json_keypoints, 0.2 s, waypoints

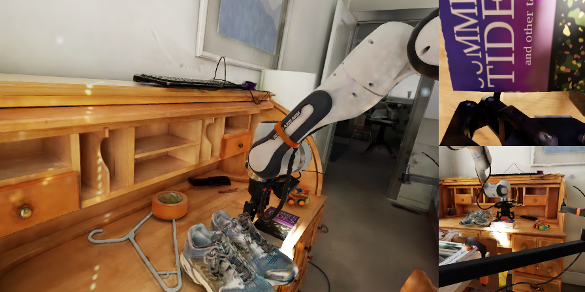R 623 -238 9, 0 0 -100, 1 100 0, 83. Camera 362 466 456, 50 -83 -26, -84 -54 10
{"arm": {"points": [623.5, -237.9, 128.8, 622.7, -289.8, 9.1, 624.1, -187.2, 8.6]}}

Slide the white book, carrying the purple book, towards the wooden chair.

{"arm": {"points": [624.8, -237.2, 129.6, 624.0, -289.3, 9.8, 625.6, -186.0, 9.4]}}
